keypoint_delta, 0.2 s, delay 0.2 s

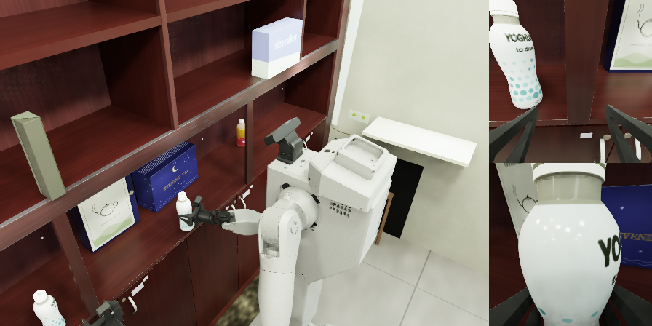R -292 1181 1312, -95 4 30, 30 -1 95, 56. L -551 1223 813, -79 5 61, 61 -1 79, 89. Base. Camera 1292, 0 56 83, 100 0 0

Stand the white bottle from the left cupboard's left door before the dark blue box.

R457501467512501534486501456 L458500455508496506499497502
